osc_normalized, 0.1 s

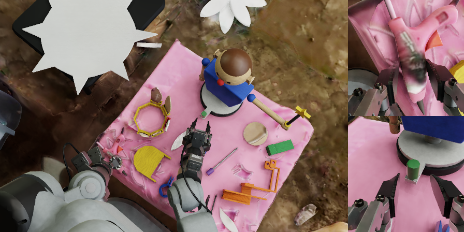R 454 117 61, 79 35 -51, 40 -92 0, 41. L 162 268 22, 34 15 -93, 90 -35 27, 33. Camera 158 -1 1275, 20 16 -97, 64 -77 0

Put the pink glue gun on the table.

[0.000, 0.000, 0.000, 0.000, 0.000, 0.000, 0.21, 0.001, -0.001, -0.013, 0.000, 0.000, 0.000, 1.00]
